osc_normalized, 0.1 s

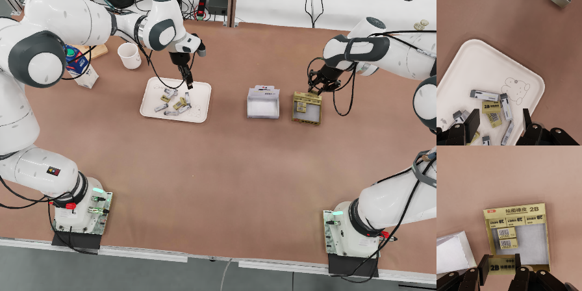R 509 -377 128, -7 19 -98, -21 -96 -17, 38. L 485 166 144, -21 -16 -96, -85 -46 26, 58. Camera -210 -8 1085, 41 2 -91, 9 -100 2

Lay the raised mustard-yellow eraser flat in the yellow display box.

[-0.004, -0.046, -0.049, -0.058, -0.018, 0.035, 1.00, -0.017, 0.018, -0.033, 0.076, -0.017, -0.023, -0.33]
